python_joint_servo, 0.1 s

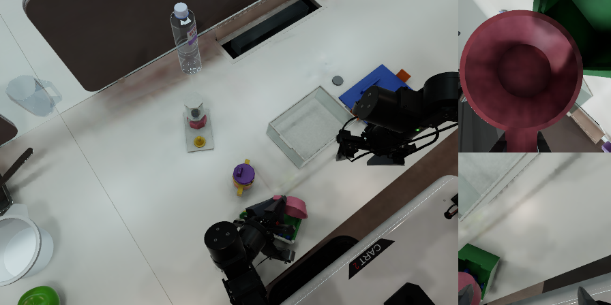R joints 41 91 80 -66 -5 80, 239 -74 136, 6 20 -98, -61 -77 -20, 76. L joints -8 79 23 24 60 159, 265 114 105, 28 -92 -28, 51 39 -76, 20. Camera 206 291 772, 30 -21 -93, -57 -82 0
right.servo_j([0.710, 1.595, 1.393, -1.152, -0.089, 1.394])
right.gripper.move(0.076)
left.servo_j([-0.148, 1.378, 0.400, 0.412, 1.050, 2.783])
left.gripper.move(0.020)

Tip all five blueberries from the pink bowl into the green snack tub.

right.gripper.move(0.075)
left.servo_j([-0.259, 1.361, 0.656, -0.118, 0.840, 2.883])
left.gripper.move(0.007)
